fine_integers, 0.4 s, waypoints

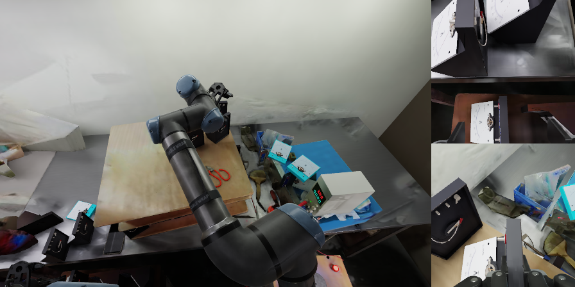R 822 -98 406, 37 -43 -82, -77 -64 -1, 16. L 342 614 75, 42 1 -91, 0 -100 -1, 88. Camera 144 5 1002, 67 -7 -74, -11 -99 0
82228,-9809,40649,25241,-11862,7948,1606,34205,61440,7489,-30588,98,-6779,8754

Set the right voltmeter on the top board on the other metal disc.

79791,-10809,44929,25178,-11796,7941,37,34202,61432,7471,-30579,101,-6777,8760
